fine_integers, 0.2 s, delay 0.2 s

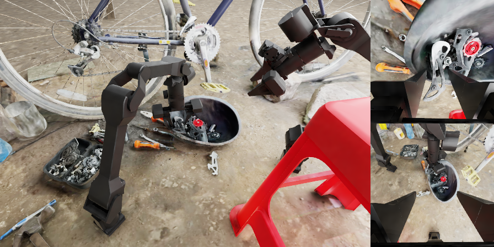R 118 -169 309, 41 54 -74, 79 -61 0, 86. L 265 26 94, -3 -4 -100, -16 -99 4, 46. Camera -340 211 632, 72 -25 -65, -33 -94 0
11831,-16868,30883,-23878,-11782,-9243,8577,26484,2586,9357,30891,-2418,-346,4607

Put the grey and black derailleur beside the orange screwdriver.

11835,-16872,30881,-23878,-11782,-9242,8600,26464,2585,8601,30870,-2439,-337,4678
